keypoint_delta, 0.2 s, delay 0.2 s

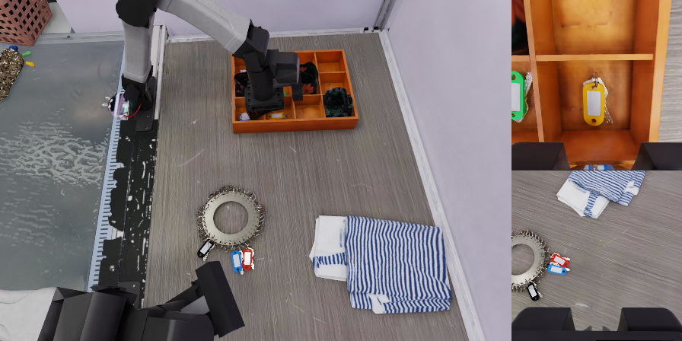R -92 644 40, 51 83 23, 41 1 -91, 12. L -13 806 585, 15 99 0, 2 0 -100, 18. Camera 832, 0 89 45, 100 0 0

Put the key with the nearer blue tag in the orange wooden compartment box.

R500500500498500504502500496 L499503500502500486501500516
